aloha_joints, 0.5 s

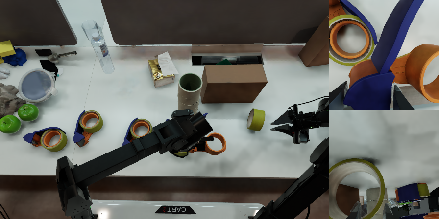R joints -34 123 96 -85 -40 67, 345 -402 82, 13 68 -72, -96 28 9, 23. L joints -60 106 99 -61 -11 -60, 246 -58 159, 30 -23 -93, 1 -97 24, 41. Camera -2 5 852, 48 3 -88, 2 -100 -3
[-1.039, 1.858, 1.734, -1.059, -0.184, -1.040, 0.48, -0.600, 2.144, 1.683, -1.479, -0.692, 1.165, 0.27]

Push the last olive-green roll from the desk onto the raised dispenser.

[-1.039, 1.858, 1.734, -1.059, -0.184, -1.040, 0.00, -0.601, 2.144, 1.676, -1.494, -0.707, 1.181, 0.27]
